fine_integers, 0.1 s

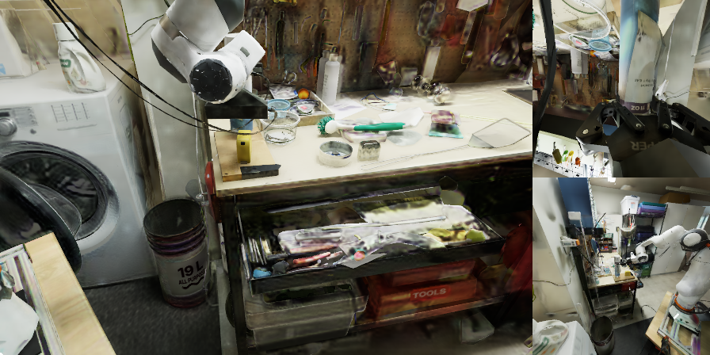R 667 120 210, 68 70 -19, -72 70 -1, 65. Camera 154 -569 416, 56 63 -54, 75 -66 -1
66652,11996,21003,-7089,16468,5692,6549

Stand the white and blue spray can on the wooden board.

64614,10562,21023,-7093,16391,5982,2575
